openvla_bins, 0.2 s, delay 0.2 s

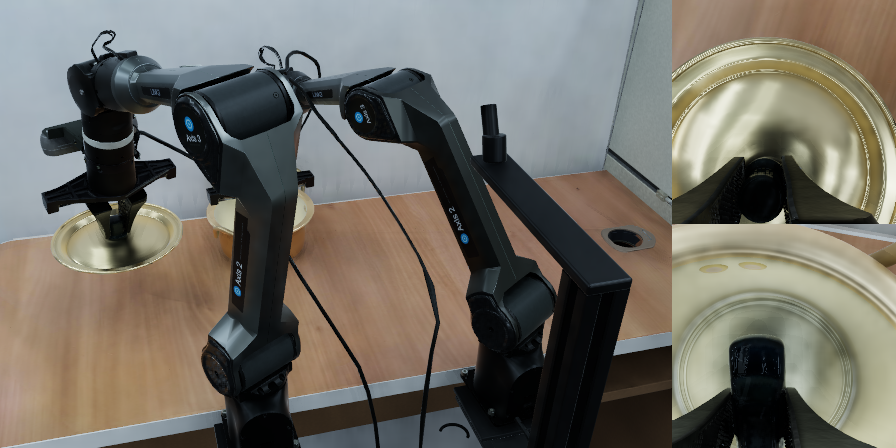R -116 0 1221, -3 81 58, 93 -19 31, 28. L -289 0 1014, -14 71 69, 82 -30 48, 22. Camera 693, 1 -85 -53

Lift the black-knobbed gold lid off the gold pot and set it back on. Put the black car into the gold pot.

128 131 130 127 129 126 50 128 128 128 128 128 128 31
